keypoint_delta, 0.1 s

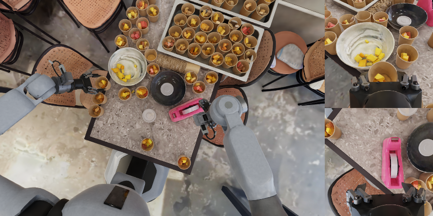R 196 853 13, -1 100 -1, -39 0 92, 88. L -310 941 179, 58 79 19, 32 0 -95, 69. Camera 1053, 0 100 5, 100 0 0

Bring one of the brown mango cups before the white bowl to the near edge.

R500500500502500496498500504 L496485501498499507502499493
